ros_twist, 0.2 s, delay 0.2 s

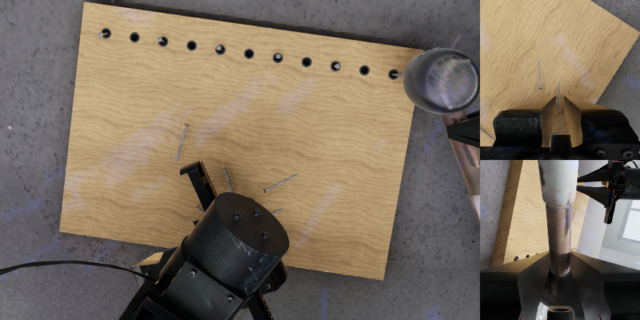R 370 -156 118, -15 87 -48, -16 45 88, 20. L 275 14 51, 11 -29 -95, -92 -38 1, 9. Camera 428 4 708, -14 5 -99, -2 -100 -5

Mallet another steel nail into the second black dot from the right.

right_twist: {linear: {x: -0.002, y: 0.001, z: 0.000}, angular: {x: 0.00, y: 0.00, z: 0.00}}
right_gripper: {position: 0.000}
left_twist: {linear: {x: 0.001, y: 0.001, z: 0.002}, angular: {x: -0.01, y: -0.01, z: 0.00}}
left_gripper: {position: 0.009}
